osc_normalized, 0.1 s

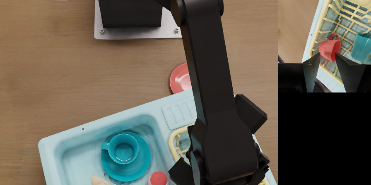R 381 162 115, -32 29 -90, 64 -64 -43, 33. Camera 539 11 787, -36 1 -93, 2 100 0

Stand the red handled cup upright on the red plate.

[-0.008, 0.009, -0.011, 0.000, 0.000, 0.000, 0.22]
